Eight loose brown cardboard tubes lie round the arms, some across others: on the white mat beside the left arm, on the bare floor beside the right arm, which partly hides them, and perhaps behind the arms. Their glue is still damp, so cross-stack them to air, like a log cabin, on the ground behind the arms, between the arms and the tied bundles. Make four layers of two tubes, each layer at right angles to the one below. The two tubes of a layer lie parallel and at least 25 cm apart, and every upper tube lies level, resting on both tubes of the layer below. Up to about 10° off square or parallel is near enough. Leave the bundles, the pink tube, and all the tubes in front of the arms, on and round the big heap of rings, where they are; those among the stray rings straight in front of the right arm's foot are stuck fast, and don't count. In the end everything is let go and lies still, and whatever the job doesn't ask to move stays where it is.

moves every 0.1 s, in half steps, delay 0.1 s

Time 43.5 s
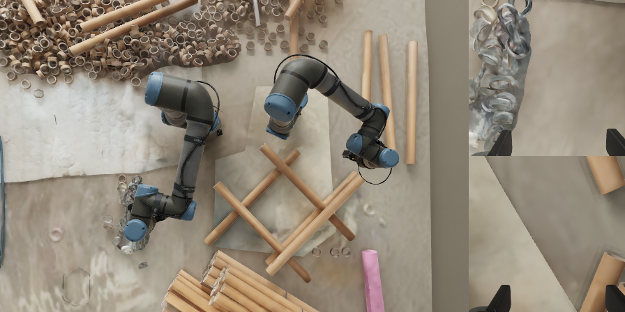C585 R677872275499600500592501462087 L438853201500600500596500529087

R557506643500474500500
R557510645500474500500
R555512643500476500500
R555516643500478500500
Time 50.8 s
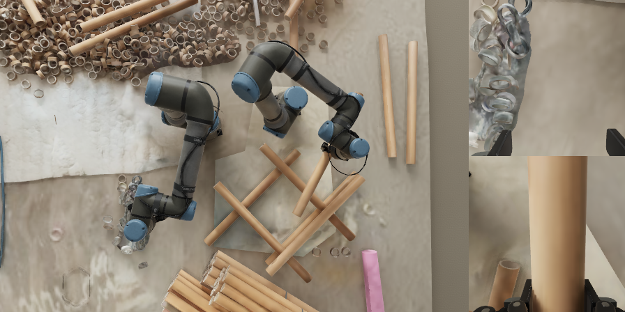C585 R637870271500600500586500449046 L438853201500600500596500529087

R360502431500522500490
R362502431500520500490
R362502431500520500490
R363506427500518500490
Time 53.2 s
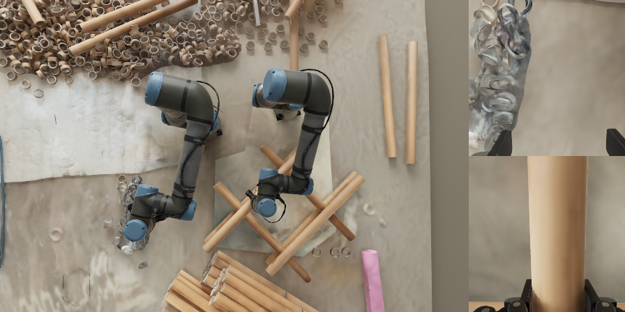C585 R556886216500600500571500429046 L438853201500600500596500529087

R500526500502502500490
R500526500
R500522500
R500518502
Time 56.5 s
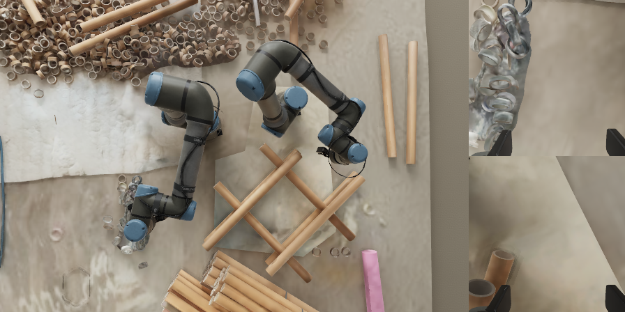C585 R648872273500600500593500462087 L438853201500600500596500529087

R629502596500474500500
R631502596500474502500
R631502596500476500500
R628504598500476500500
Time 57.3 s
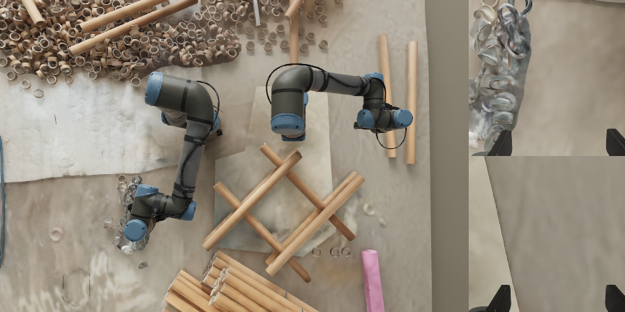C585 R694874308500600500600500491087 L438853201500600500596500529087

R620530603500482500500
R618534605500484500500
R613542607500486500500
R613546607500488500500
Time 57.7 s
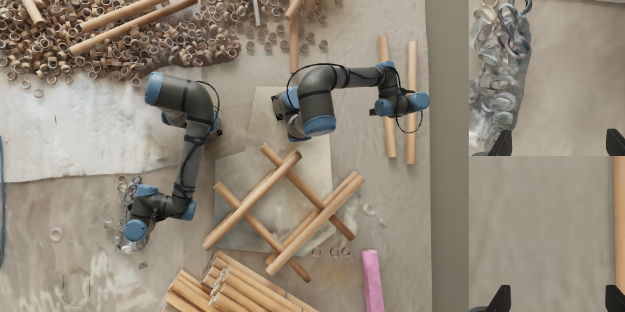C585 R716880327500600500600500502087 L438853201500600500596500529087

R609556606500490500500
R606562604500494500500
R591564592
R578560583
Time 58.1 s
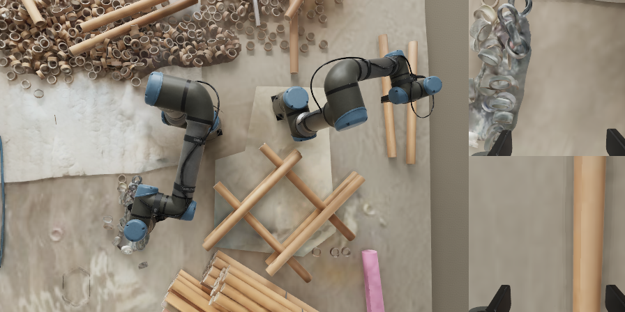C585 R735890345500600500600500506087 L438853201500600500596500529087

R556548560
R542538545
R520520520
R507508511
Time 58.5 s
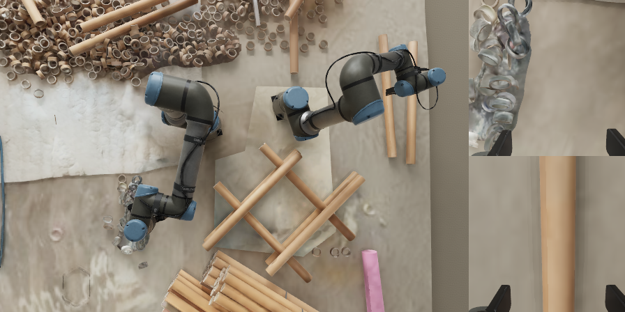C585 R743898354500600500600500506087 L438853201500600500596500529087

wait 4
R500510502
R500522502
R500544502
R500560504
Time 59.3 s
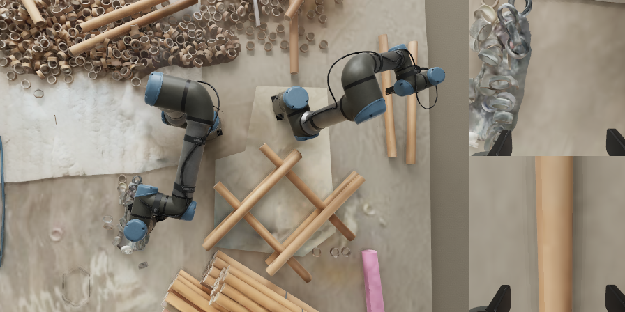C585 R743902355500600501600500506087 L438853201500600500596500529087

R500564504
R500558504
R498546500
R498540500
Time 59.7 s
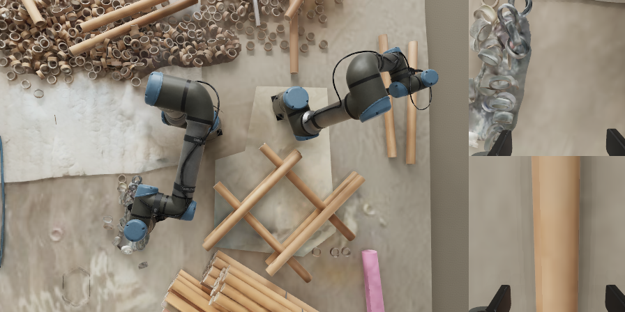C585 R743911355500600500600500506087 L438853201500600500596500529087

R500530500
R500526500
R500516500500500502460
R498510500500500502460
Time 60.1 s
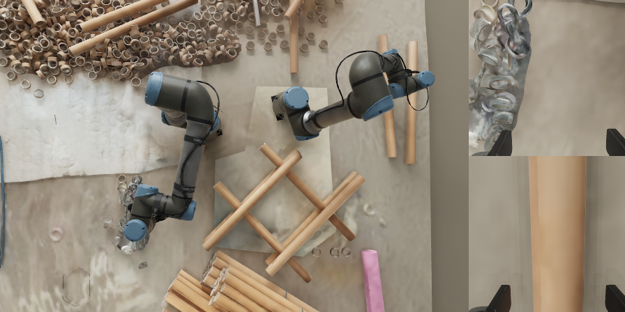C585 R743915355500600500600500506085 L438853201500600500596500529087

R500504500500500500460
R500502500500500500460
R500502498500500500460
R500502498500500500460
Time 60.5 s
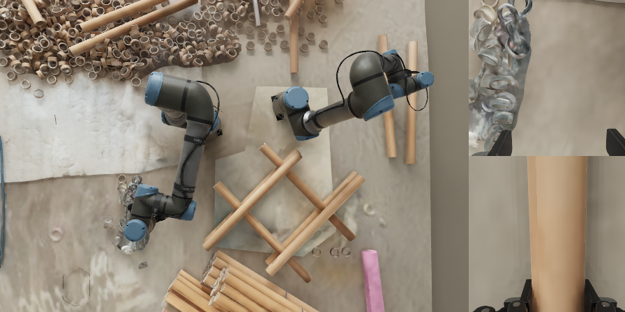C585 R743916355500600501600500506046 L438853201500600500596500529087

R500502500500500500460
R500502500500500500460
hold
hold
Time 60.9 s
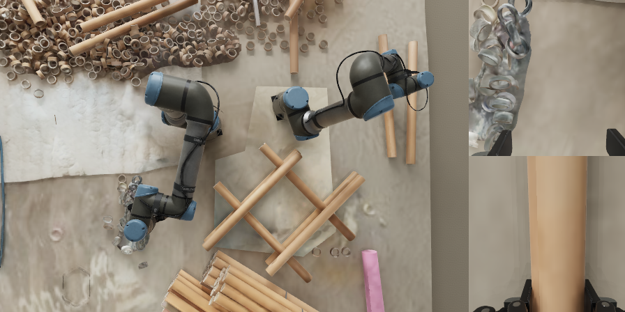C585 R743916355500600501600500506046 L438853201500600500596500529087

R500480500
R500458500
R499414494
R495388487
R482368462500498498490
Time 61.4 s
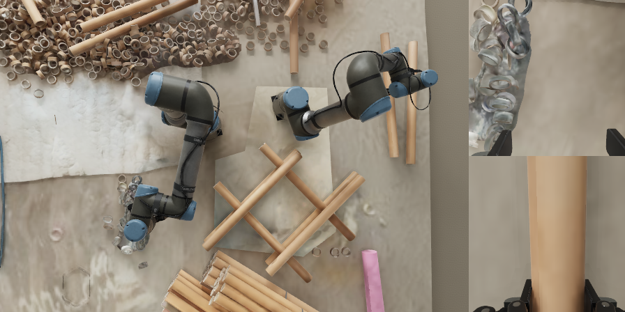C585 R742904354499600500600501506046 L438853201500600500596500529087

R470366443
R453378413500496500490
R444392400500494500490
R434414384500492500490
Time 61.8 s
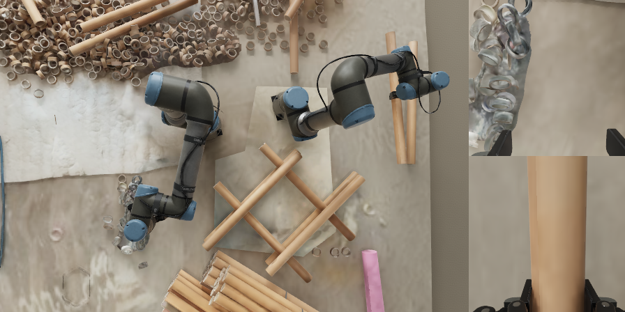C585 R735882341499600500600501508046 L438853201500600500596500529087

R428426380500492498490
R425442373500492498490
R421450371500490498490
R419462371500488500490
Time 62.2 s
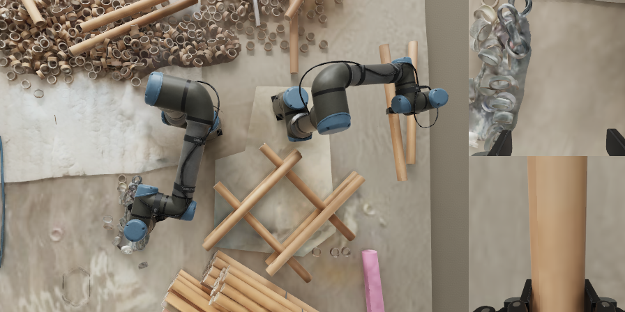C585 R721871319500600501599500514046 L438853201500600500596500529087

R417466369498488500490
R415474368498488500490
R411476368500486500490
R409482370500486500490
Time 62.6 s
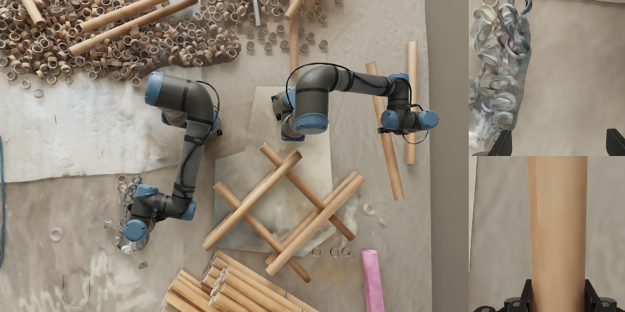C585 R706865296500600500598500522046 L438853201500600500596500529087

R409486372500484500490
R407490373500484500490
R405492371500484500490
R403496375500484500490
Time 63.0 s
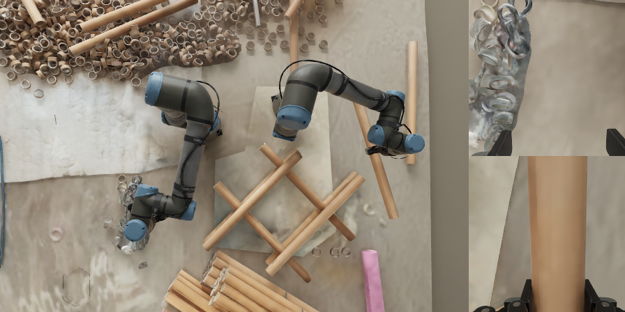C585 R689864273499600501595501531046 L438853201500600500596500529087

R405496375500482498490
R402498377500482498490
R400498377500482498490
R396498382498482500490
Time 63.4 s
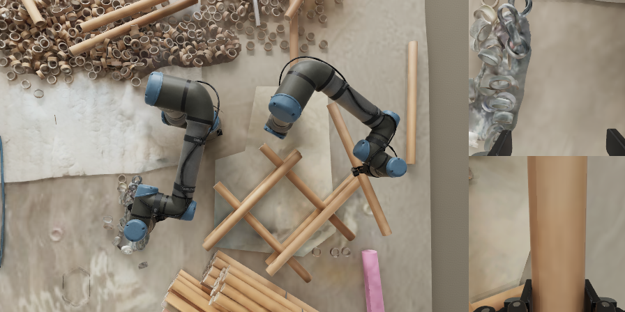C585 R672863251500600501591500542046 L438853201500600500596500529087

R396498382498482500490
R391498386498482500490
R390500384500482500490
R387498389500482500490
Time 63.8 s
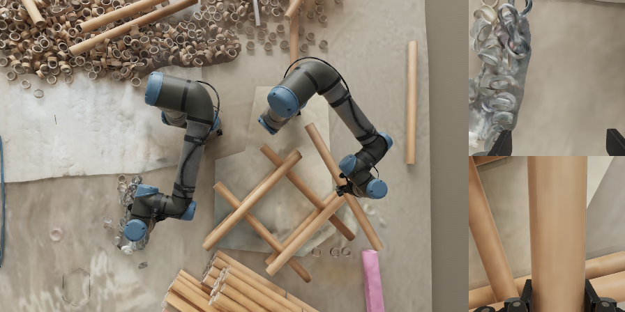C585 R652863230500600500586500552046 L438853201500600500596500529087

R385500391500484500490
R382498395500484500490
R380500397500484500490
R378502401500486500490
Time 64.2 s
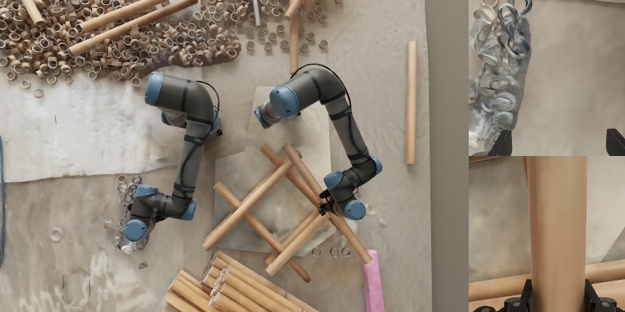C585 R631863211500600501580500561046 L438853201500600500596500529087

R373504406500488500490
R371506410500488500490
R369506412500488500490
R364510417500490500490
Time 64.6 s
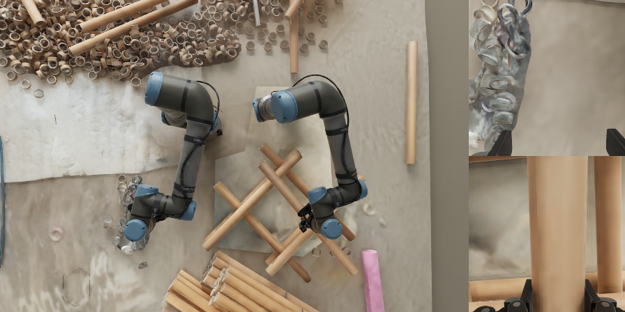C585 R605864192499600501574500567046 L438853201500600500596500529087

R364512419500492500490
R361518427
R361524429500496500490
R375532443
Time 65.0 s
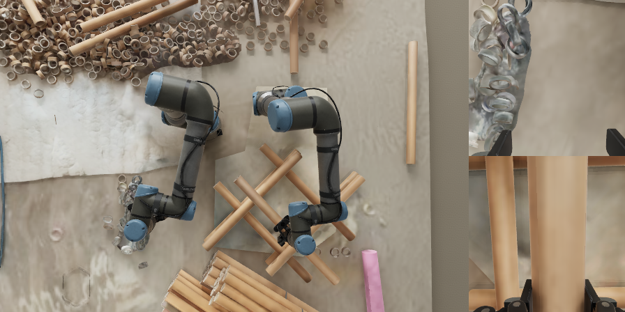C585 R583867181499600501572500569046 L438853201500600500596500529087

R392538452
R429540470
R454542481
R483526492
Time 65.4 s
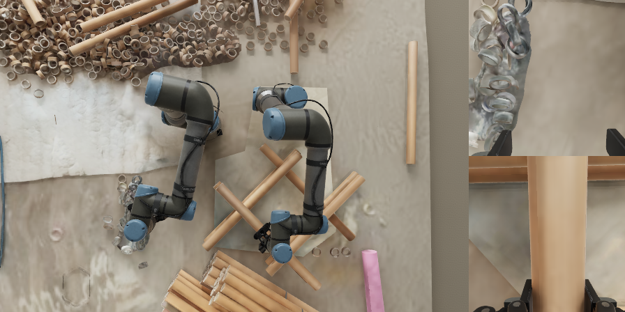C585 R568875174499600501572500570046 L438853201500600500596500529087

R492514497
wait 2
R500506496
R503512494
R503518494
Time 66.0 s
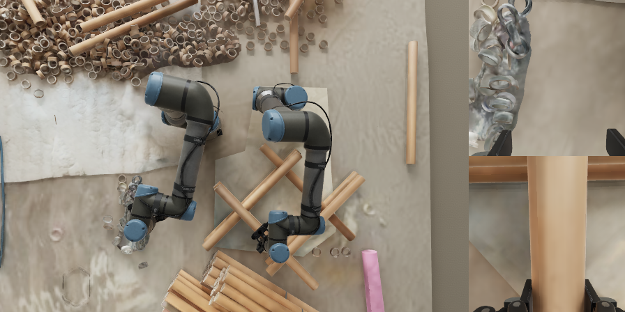C585 R568877173499600501572500570046 L438853201500600500596500529087

R502522496
R502520498
R502518498
R500510500500500500528
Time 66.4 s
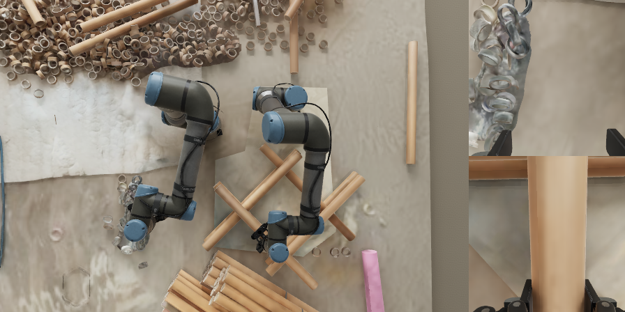C585 R568880173499600501572500570046 L438853201500600500596500529087

R500508500500500500528
R500504500500500500528
R500502500500500500520
R500502500500500500508
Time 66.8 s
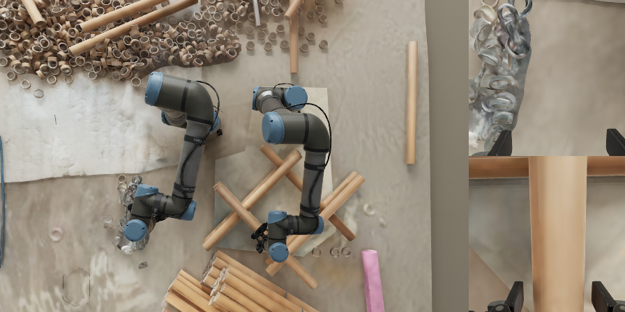C585 R568881173499600501572500570074 L438853201500600500596500529087

hold
hold
R500480500500500500513
R500458500500500500513
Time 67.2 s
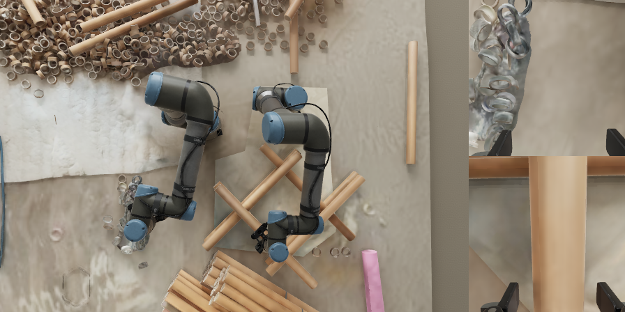C585 R568880173499600501572500570081 L438853201500600500596500529087

R517424514500500500512
R535406528
R576420560
R602444583498502500500
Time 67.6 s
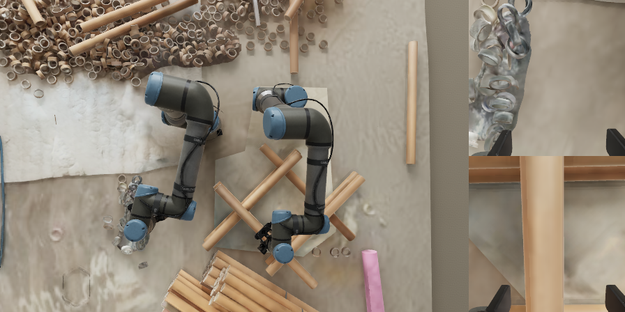C585 R574867177500600501572500570087 L438853201500600500596500529087

R622470601498504500500
R622476601498508500500
R622484599500510500500
R622488601500512500500
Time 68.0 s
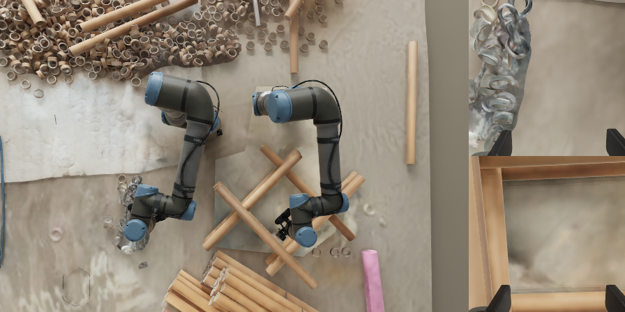C585 R599862198500600501575500566087 L438853201500600500596500529087

R622490599500512500500
R624492602500514500500
R624492600498514500500
R622494601498516500500
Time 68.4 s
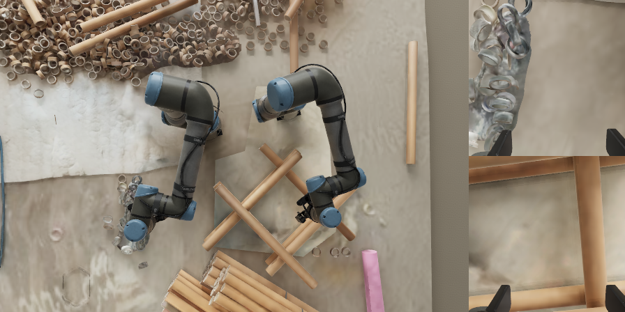C585 R618861214500600501580499560087 L438853201500600500596500529087

R622496601498518500500
R622498601500520500500
R624498602500520500500
R622498601500518500500
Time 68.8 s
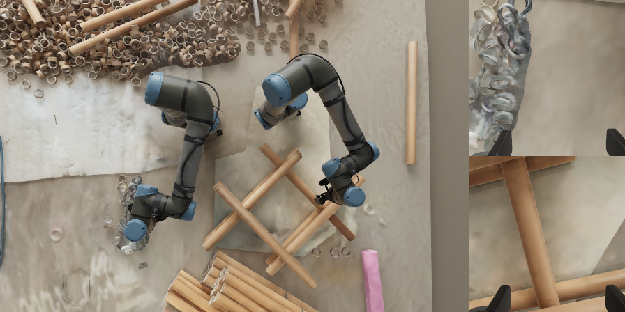C585 R641861232500600500586500550087 L438853201500600500596500529087

R622498601500520500500
R622500601500520502500
R624500602500522502500
R622500601500520500500
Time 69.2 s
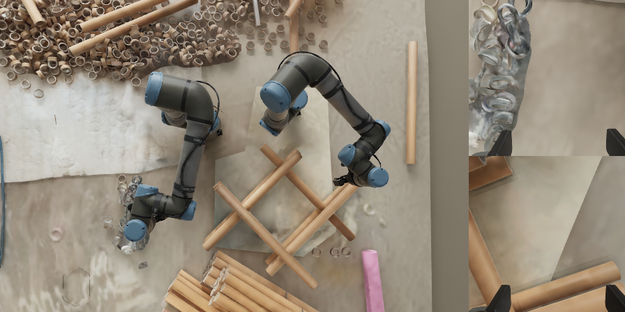C585 R663861251500600500592500539087 L438853201500600500596500529087

R622498601500520500500
R622498601500520500500
R624498602500520500500
R624500600500520500500
